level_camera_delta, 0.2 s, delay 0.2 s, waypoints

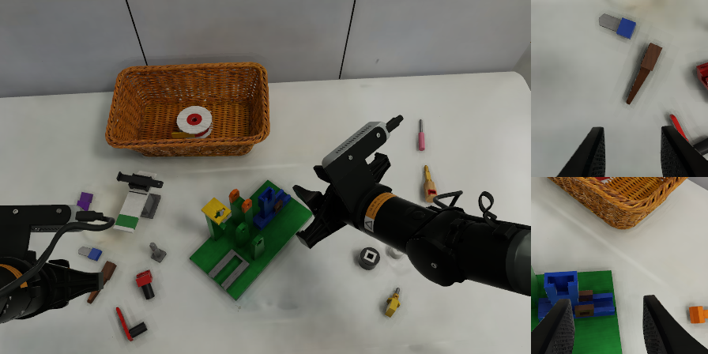R 67 530 313, -54 53 65, 71 -13 69, 37. L -277 538 169, -9 92 38, 99 5 11, 29. Camera 684, 0 85 52, 100 0 0

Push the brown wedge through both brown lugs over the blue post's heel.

R524465456492494495499 L515549529485500505485
